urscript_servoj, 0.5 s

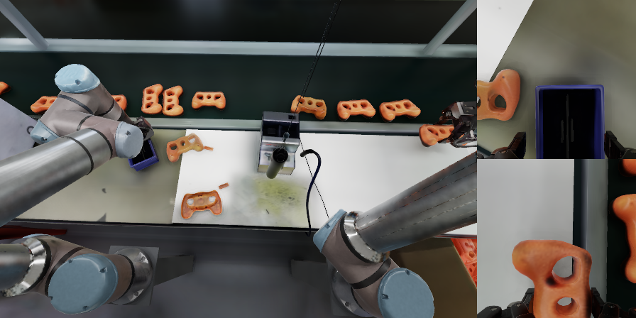R joints 40 -67 103 -129 -85 41, 503 -707 72, 9 1 -100, 100 1 9, 65. L joints 77 -91 129 -128 -90 -41, 420 388 86, 0 0 -100, -47 88 0, 87. Camera 78 -3 757, 40 3 -92, 4 -100 -2
servoj([0.7044, -1.1672, 1.7959, -2.2480, -1.4894, 0.7089]) # right
rq_move(67) # right
servoj([1.3363, -1.5844, 2.2523, -2.2287, -1.5738, -0.7142]) # left
rq_move(1) # left

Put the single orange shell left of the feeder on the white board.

servoj([0.5442, -1.2021, 1.8451, -2.2614, -1.4797, 0.5574]) # right
rq_move(185) # right
rq_move(0) # left
